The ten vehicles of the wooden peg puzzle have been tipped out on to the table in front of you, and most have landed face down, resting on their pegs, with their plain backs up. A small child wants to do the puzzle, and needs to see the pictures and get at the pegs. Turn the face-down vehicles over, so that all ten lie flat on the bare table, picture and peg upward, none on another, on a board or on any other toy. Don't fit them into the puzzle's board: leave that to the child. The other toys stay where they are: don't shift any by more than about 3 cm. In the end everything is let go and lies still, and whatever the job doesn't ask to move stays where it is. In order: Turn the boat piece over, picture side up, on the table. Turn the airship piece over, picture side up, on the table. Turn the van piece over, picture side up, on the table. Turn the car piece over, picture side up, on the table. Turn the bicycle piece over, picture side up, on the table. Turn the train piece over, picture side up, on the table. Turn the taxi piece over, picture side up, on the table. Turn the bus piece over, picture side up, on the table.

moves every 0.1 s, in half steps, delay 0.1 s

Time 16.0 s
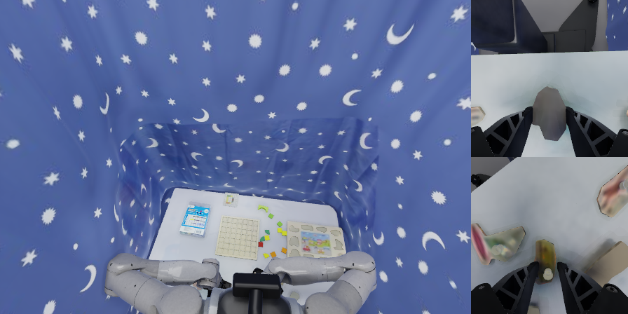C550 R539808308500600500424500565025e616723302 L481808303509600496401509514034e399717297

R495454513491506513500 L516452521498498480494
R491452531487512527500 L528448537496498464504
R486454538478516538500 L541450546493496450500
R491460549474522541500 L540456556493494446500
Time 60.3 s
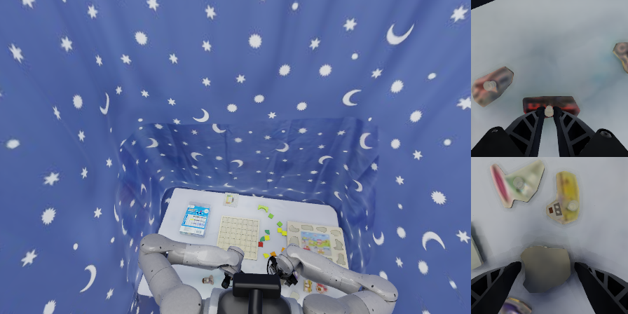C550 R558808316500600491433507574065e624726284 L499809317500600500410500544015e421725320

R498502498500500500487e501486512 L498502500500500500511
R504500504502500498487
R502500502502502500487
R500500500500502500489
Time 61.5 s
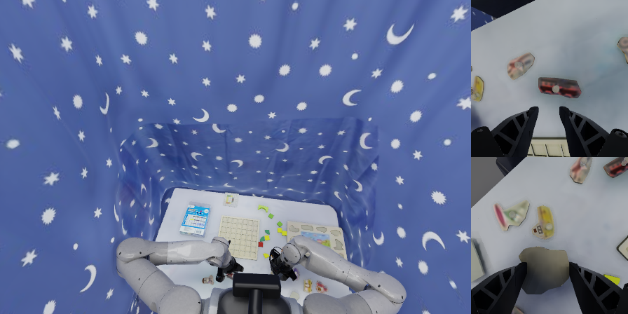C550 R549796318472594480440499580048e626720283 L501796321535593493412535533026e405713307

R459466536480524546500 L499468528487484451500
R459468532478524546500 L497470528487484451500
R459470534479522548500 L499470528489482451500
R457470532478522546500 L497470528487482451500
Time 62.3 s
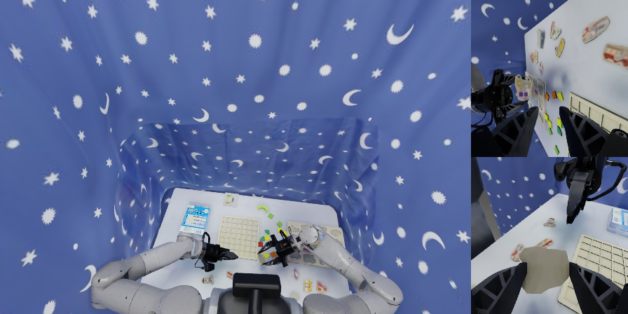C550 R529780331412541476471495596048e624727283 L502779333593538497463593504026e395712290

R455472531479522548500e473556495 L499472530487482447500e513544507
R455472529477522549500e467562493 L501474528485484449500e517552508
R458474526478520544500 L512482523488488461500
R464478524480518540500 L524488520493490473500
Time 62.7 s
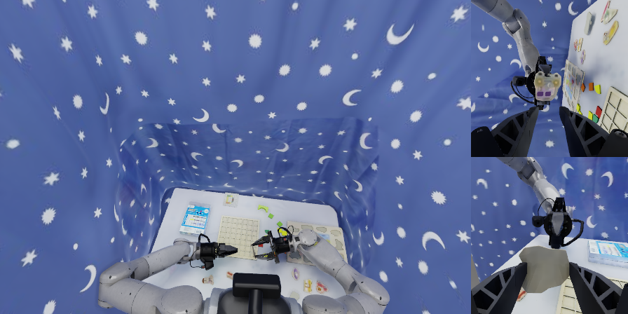C550 R519773337401504487487503599048e618736283 L504772338600502505498600493026e398719292

R473484517485512530500 L527492511497494486500
R481492510490508519500 L522498504
R493496507497504508500 L512498501
L506498499
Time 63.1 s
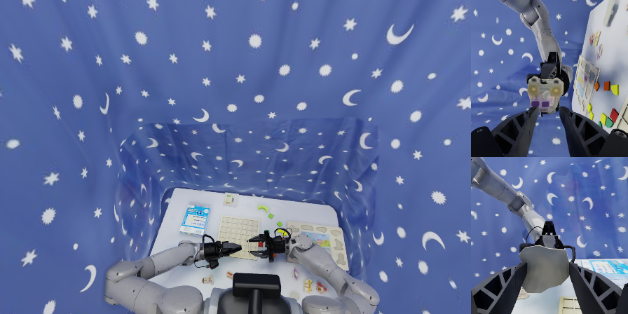C550 R515770339401487493492509599048e614742283 L508771340600496508504600491026e400723294

hold
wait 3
L506500497
L510498495500500498500
L519496492
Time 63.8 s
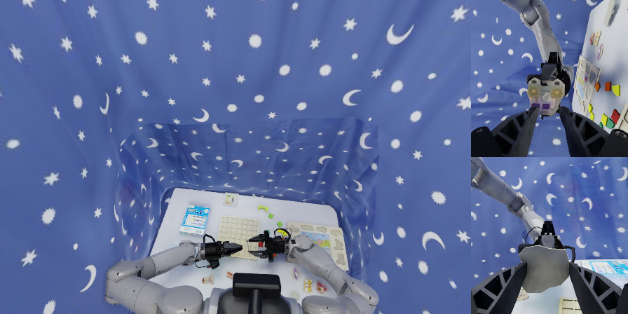C550 R515770340401487493492508599048e614742283 L509771340600496508505600491026e400724294

L523496492500502498500
L525496491
L524498496
L516498496
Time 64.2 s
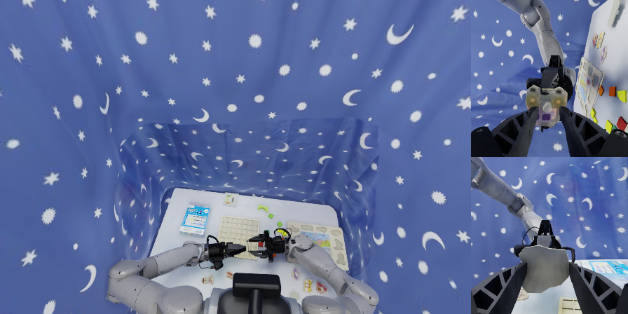C550 R515770340401487493492508599048e614742283 L514771339600495507505599491026e401725295

L508498499
L504500500500500498494
L504498500502500498494
L500500500500500500487
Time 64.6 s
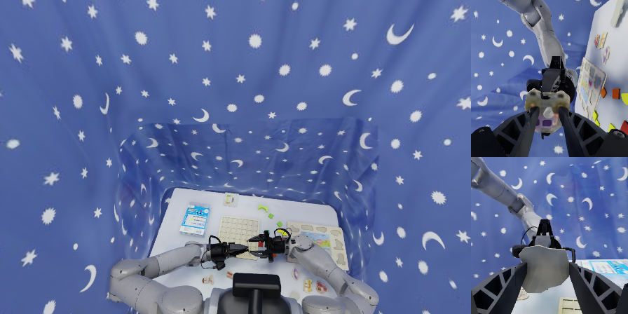C550 R515770340401487493492508599048e614742283 L515770338600494507506599492021e402726296

L500500500500500500488
L500500498500500500491
L500500498500500500493
L500500498500500500495
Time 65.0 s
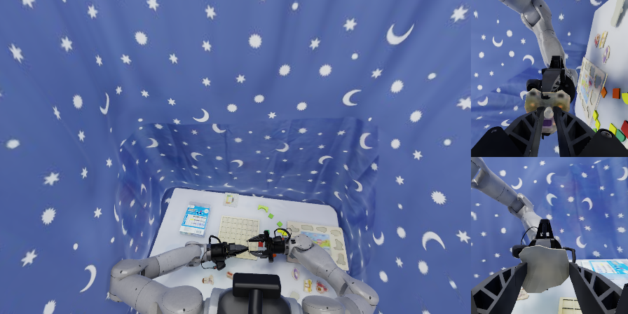C550 R515770340401487493492509599048e614742283 L515770339600494508506599492010e402726296

R500500502500500500519 L500500498500500500495
R500500502500500500519 L500500500500500500504
R508502497500500498500 L492502497500500502500
R516504494502498496490 L485504495499500506500
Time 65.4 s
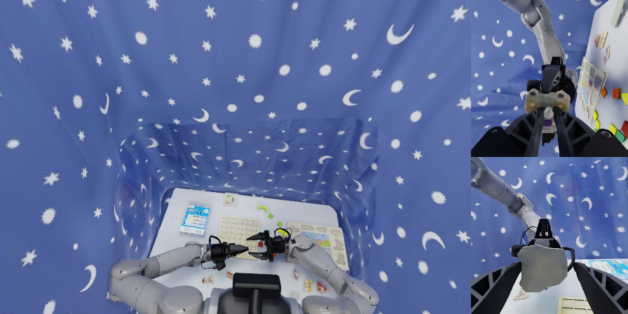C550 R516770340401488493492509599065e615741283 L515770338600495508506600492010e401725295

R536514480509490485500 L476514484496500518500
R549520471516484474504 L471520475495498529500
R556526460523478464507 L474524462494496541500
R557530448528474457500 L479528454493496549500
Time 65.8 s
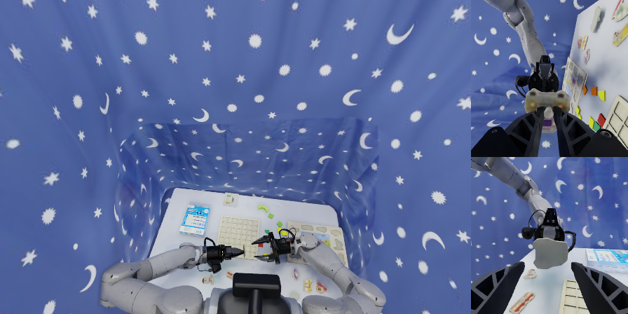C550 R524774335401503484484502599061e619737282 L510775335599513509488599489010e397719290

R559530444530472455500 L481526450491498551500
R559528442528470455500 L481528450491496553500
R557528442528470455500 L481526450491496553500
R557528444528472455500 L483526447491498551500
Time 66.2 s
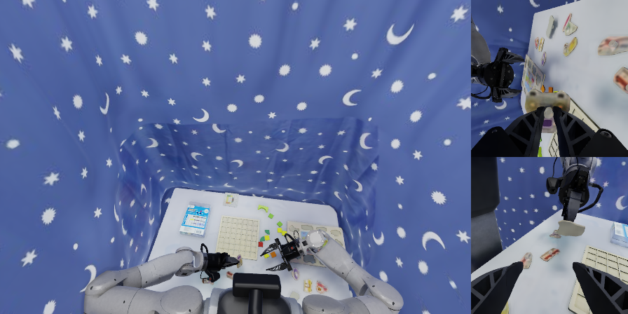C550 R538783322416545468460490591063e626724278 L503784324582556510446582480010e392709282

R557528442528472455494 L482526460493498551500
R557528442528470455494 L483526468493496551500
R555528442528470455494 L490524477493496551500
R555528442528470455500 L492526481491498551500
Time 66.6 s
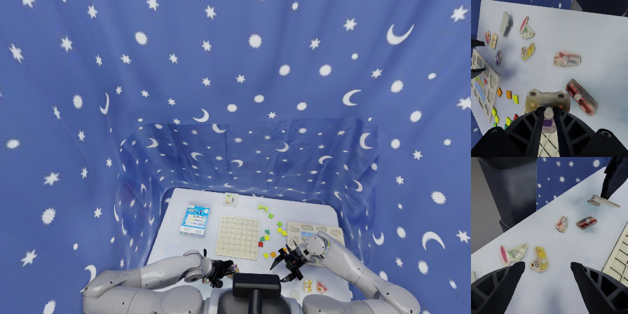C550 R551790311445577466439490578057e630714273 L498792317553585508419553473010e395712286

R554528440528470457500 L491526471491498551500
R554528438526470457500 L490528459491496551500e560580579
R550526439524472459500 L482528441493498547500e565576566
R546524441522474462500 L477526430492496543500
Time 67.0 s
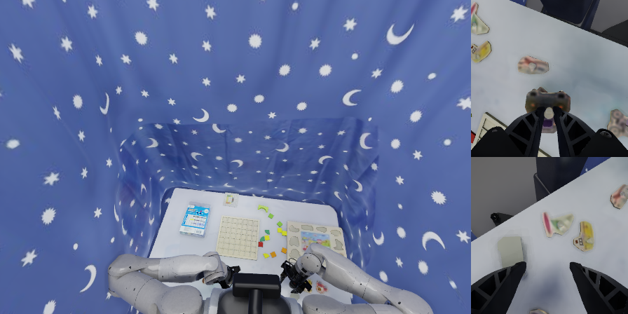C550 R563796302476594476424497564055e632708268 L495797310521598504407521469010e403722300

R532516455513482473495 L476520440493498533500
R515510464506488483495 L484512459496500520500
R508506483503494492500 L490506481497500510500e516494525
R499502488 L497502494e506486518
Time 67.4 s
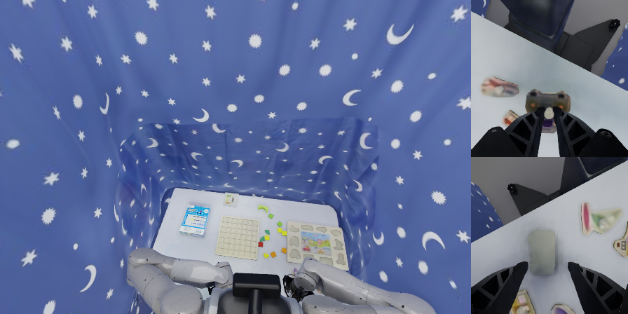C550 R569800294497599484417506555051e633706266 L491800299500600500405500467010e412730308

L498500504
hold
hold
hold
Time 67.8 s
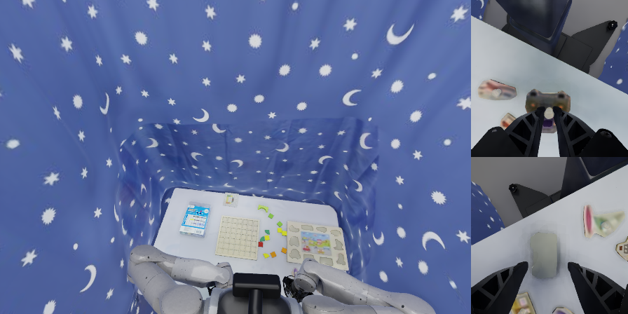C550 R569800294497599484417506555051e633706266 L491800300500600500405500467010e413729310

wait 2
R500504496498500504500 L500506500
R499510494495500511500 L500512500
R503522492491500513500 L500522502
R503530492491500513500 L502530500e506486516
R503530492493502511500 L500530500500500498500e508482521
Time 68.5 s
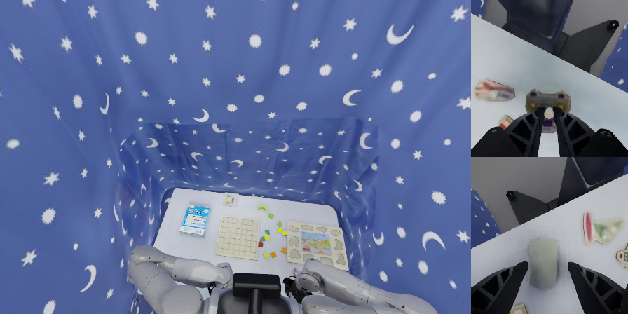C550 R568803293489597480416502554051e633705265 L491804300500600500406500467010e413729310

R503530492495502507500 L496526504
R504520496 L496518500
R500512498 L498512500
R500506500500500500494 L500506500500500500517e510486517
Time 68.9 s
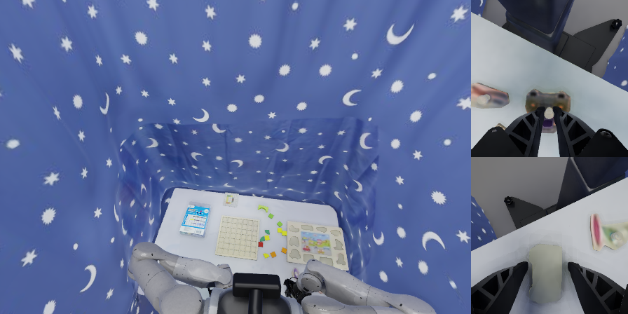C550 R569807291485596477416500554051e633706265 L491808300501600500406501467010e414727313

R500504500500500500494 L500504500500500500517e510482523
R500504502500500500487 L500500504502500500510
R500502502500502500487
R502502502500502500487
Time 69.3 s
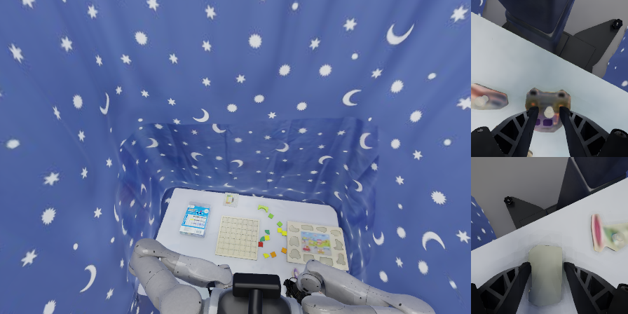C550 R568808291485596477416500554038e633706265 L491809300501600500406501467026e415725315

R502502502500500500487
R502492502500500500491 L500490500
R502484504500500500492 L500482500
R493466515497504506494 L508468515501502492500
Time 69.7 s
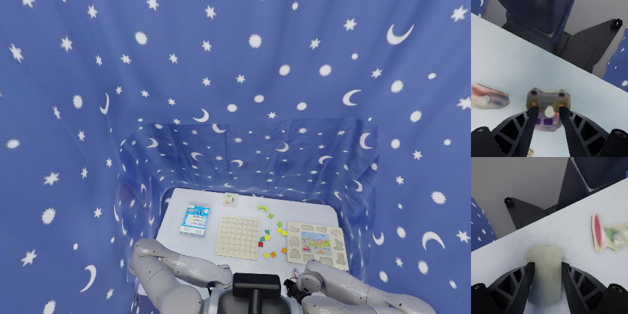C550 R569807291485596476416500554031e633706265 L491807300501600500406501467026e413723314

R482452524493508513494 L513456533502502484500e469458489
R466450546488516523504 L518452557507502467500e435444450
R449454557481524534500 L519454570509504453500
R440458568478528538500 L510458557509502449500
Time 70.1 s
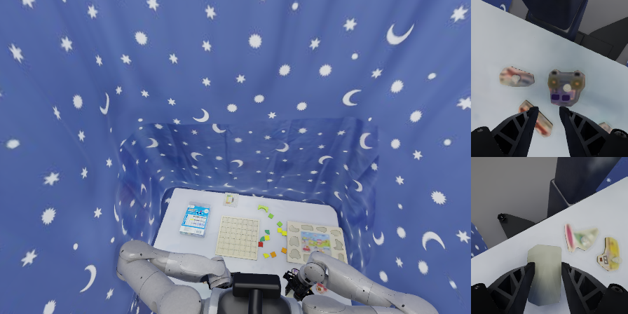C550 R561797297465588468424493564031e632707267 L495798310524597503408524470026e404715304

R437462571474530541500 L500462544509502449500
R435464573474530543500 L501464528507504449500
R437464571474530543500 L500468522507502449500
R436462569472530543500 L503470526507502447500
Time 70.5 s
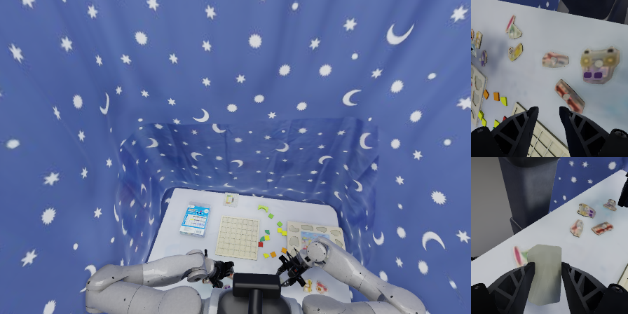C550 R546788310432564463443487581031e630716273 L497789317561579508424561476026e393706284

R436464567472530543500 L504470536507502447500
R434464567472530543500 L502470546507502449500
R434464565470530543500e468566521 L503472548507502449500
R434464565470530543500e463568516 L503472550509504447500
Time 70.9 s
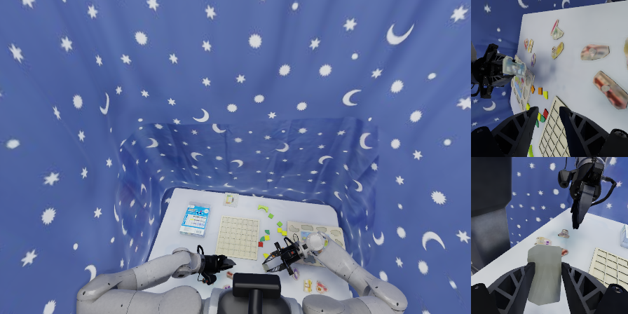C550 R532779323409530470466491594031e624727279 L500780326588547510455588483026e392706281

R434464565470530545500 L503472552509504447500
R438466560472528541500 L505474552507502449500
R441468556474526539500 L509476549507502449500e529560551
R460478540483520528500 L518484538504502463500e530558541
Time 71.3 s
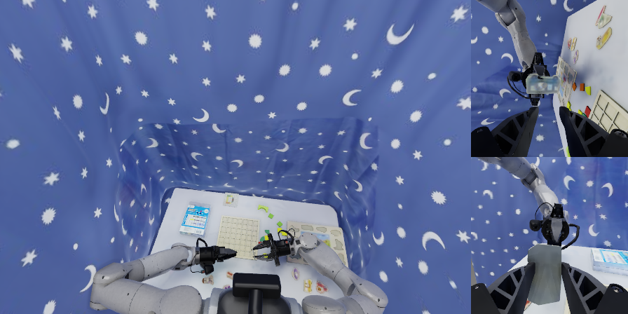C550 R520772334401499485485502599031e618738281 L502773335599512509489599490026e395712290

R474488527488512517500 L527490530504502476500
R489492515495506509500 L528492515503502486500
R494496505 L521500508
L509502505
